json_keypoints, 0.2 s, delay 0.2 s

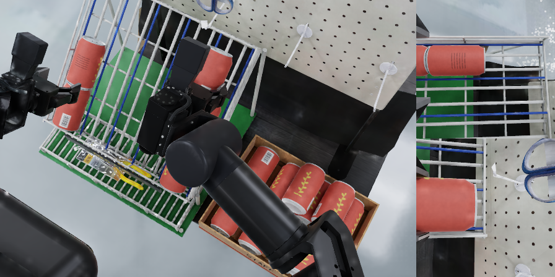R 532 62 349, 80 6 -60, 5 -100 -4, 64. L 408 342 296, 72 13 -68, 9 -99 -10, 71. Camera 140 -177 1111, 35 21 -91, 51 -86 0
{"right": {"points": [436.6, 54.9, 421.5, 530.3, 104.4, 351.2, 534.2, 20.5, 347.6]}, "left": {"points": [321.0, 326.5, 377.7, 411.7, 297.2, 291.8, 403.7, 387.0, 300.5]}}

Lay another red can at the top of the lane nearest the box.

{"right": {"points": [450.6, 62.6, 410.4, 547.2, 87.6, 340.3, 548.1, 43.9, 339.5]}, "left": {"points": [320.9, 326.6, 377.4, 411.6, 297.6, 291.6, 403.5, 387.1, 300.3]}}
